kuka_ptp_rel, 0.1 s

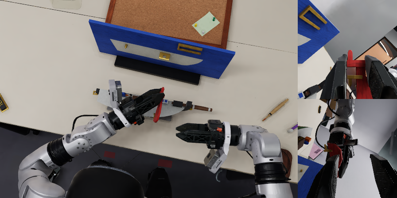R joints -42 -74 34 5 -92 -56 -78, 216 -105 202, -13 99 -2, -48 -4 88, 41. L joints -25 32 -38 -26 -88 0 5, 297 -38 206, 64 -74 20, -56 -27 78, 21. Camera 82 -54 940, 26 5 -96, 20 -98 0

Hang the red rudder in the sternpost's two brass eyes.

R: PTP_REL {A1 -0.09, A2 0.07, A3 0.04, A4 0.10, A5 0.00, A6 -0.01, A7 -0.04}
L: PTP_REL {A1 1.04, A2 -1.04, A3 -0.79, A4 -0.80, A5 -0.52, A6 -0.05, A7 -1.01}
L: GRIP(0.0)
